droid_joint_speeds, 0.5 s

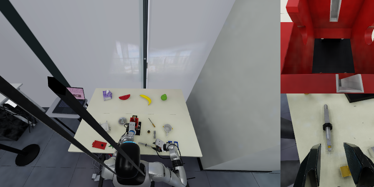R joints 8 -50 -7 -20 21 14 67, 193 -149 50, 26 78 -57, 95 -32 0, 32. L joints -39 3 -16 -16 -56 68 64, 354 22 76, 82 -8 -56, -9 -100 0, 81. Camera -76 -66 1005, 67 3 -74, 1 -100 -3

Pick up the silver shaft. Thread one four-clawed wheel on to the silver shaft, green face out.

[-0.01, 0.00, -0.01, 0.00, 0.02, 0.02, -0.01, 0.62, 0.00, 0.00, 0.00, 0.00, 0.00, 0.00, 0.00, 0.00]
